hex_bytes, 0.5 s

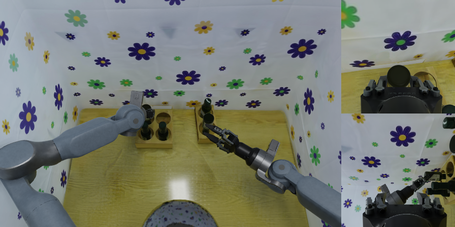R 119 903 447, -82 0 57, 1 100 1, 65. L -119 1059 619, 9 82 57, 99 0 -17, 46. Camera 1182, -1 87 50, 100 1 0

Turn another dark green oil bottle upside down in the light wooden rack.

8008008008008008005AF8558007E680682F7FF5CB
